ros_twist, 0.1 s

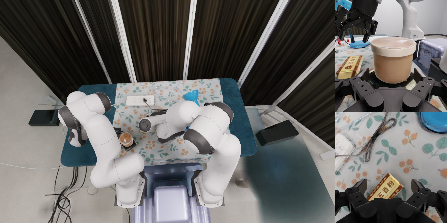R 366 103 92, 46 -8 -89, -71 -64 -31, 85. L 256 312 71, -16 -97 -20, -99 17 -3, 85. Camera -193 7 1229, 50 0 -86, 0 -100 0

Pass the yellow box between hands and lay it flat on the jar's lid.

right_twist: {linear: {x: 0.004, y: 0.019, z: -0.025}, angular: {x: 0.16, y: 0.31, z: -0.54}}
right_gripper: {position: 0.085}
left_twist: {linear: {x: 0.026, y: 0.043, z: 0.128}, angular: {x: -0.01, y: 0.02, z: -0.02}}
left_gripper: {position: 0.085}
